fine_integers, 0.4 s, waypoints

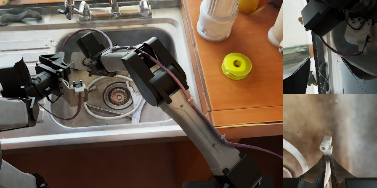R 514 61 -172, 56 7 -82, 82 -16 55, 7. L 381 183 49, 73 -59 -34, -38 7 -92, 44. Camera -117 4 701, 50 -4 -87, -8 -100 0
51374,6089,-17234,20490,17890,7033,700,38058,18282,4893,-11704,19705,-15064,4441

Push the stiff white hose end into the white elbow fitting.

50728,5890,-17902,20738,17772,6865,0,38054,18280,4884,-11724,19721,-15061,4462
